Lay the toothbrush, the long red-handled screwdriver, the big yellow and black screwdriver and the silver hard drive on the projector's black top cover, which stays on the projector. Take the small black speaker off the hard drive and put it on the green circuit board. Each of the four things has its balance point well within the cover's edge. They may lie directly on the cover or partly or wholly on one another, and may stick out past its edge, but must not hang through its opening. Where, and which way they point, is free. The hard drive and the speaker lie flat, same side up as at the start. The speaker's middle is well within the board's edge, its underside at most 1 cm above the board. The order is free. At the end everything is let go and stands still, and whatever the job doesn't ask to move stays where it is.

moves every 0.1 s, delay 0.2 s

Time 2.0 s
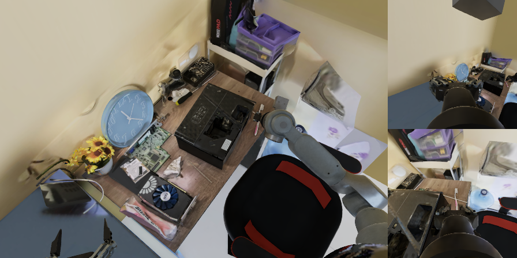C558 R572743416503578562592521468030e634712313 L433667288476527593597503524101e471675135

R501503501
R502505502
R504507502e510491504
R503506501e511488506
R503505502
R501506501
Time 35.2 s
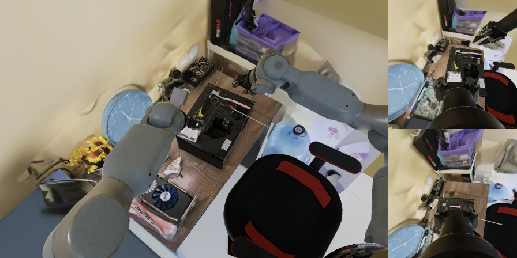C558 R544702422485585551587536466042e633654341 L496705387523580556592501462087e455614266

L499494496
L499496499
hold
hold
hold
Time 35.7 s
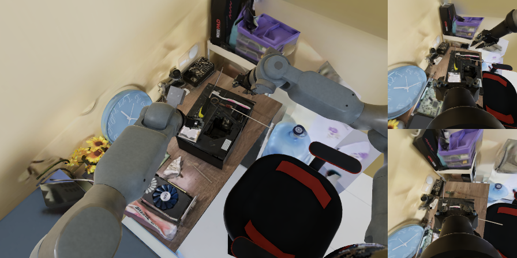C558 R544702422485585551587536466042e633654341 L495699384523578558593501462087e454609261

hold
hold
hold
hold
hold
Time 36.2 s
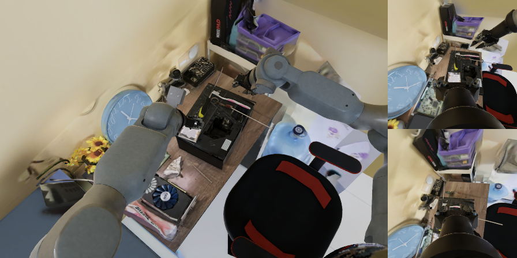C558 R544702422485585551587536466042e633654341 L495699384523578558593501462087e454609261

hold
hold
hold
hold
hold
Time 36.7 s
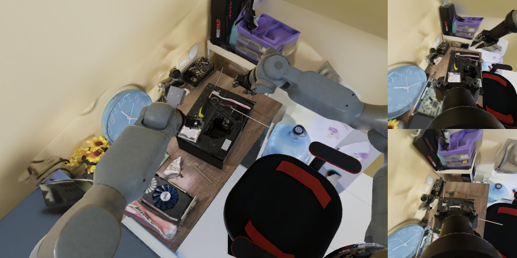C558 R544702422485585551587536466042e633654341 L495699384523578558593501462087e454609261

done
